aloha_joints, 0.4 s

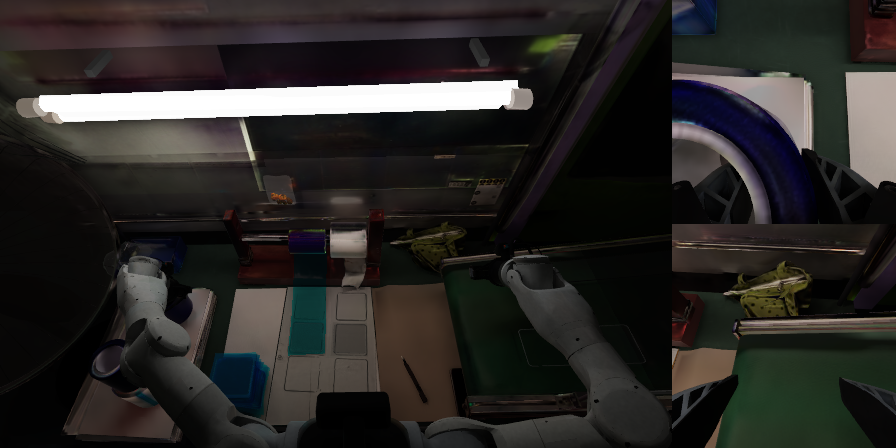R joints -102 22 97 -96 116 45 -7, 494 -422 320, 58 4 -81, 7 -100 0, 80. L joints -23 -42 81 -38 -107 41 -44, 488 583 184, 26 -1 -97, 0 -100 1, 30. Camera -65 6 1245, 63 3 -77, 1 -100 -3
[-0.405, -0.725, 1.412, -0.670, -1.864, 0.723, -0.765, 0.37, -1.784, 0.387, 1.694, -1.684, 2.018, 0.780, -0.126, 1.00]

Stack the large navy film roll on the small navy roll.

[-0.411, -0.725, 1.414, -0.667, -1.862, 0.723, -0.761, 0.00, -1.784, 0.387, 1.694, -1.684, 2.018, 0.780, -0.126, 1.00]
